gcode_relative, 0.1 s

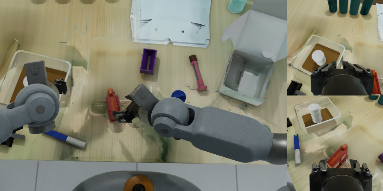R 445 67 101, 33 50 -80, 79 -61 -5, 64. L 475 255 215, 51 11 -86, 20 -98 -1, 17. Camera 91 -19 1251, 32 1 -95, 3 -100 0

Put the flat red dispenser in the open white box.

T1 G91 G1 X-2.3 Y1.6 Z1.6 A-0.6 B0.3 C-4.2 S54.7
T2 G91 G1 X-0.1 Y0.3 Z0.4 A0.0 B0.0 C0.0 S16.3
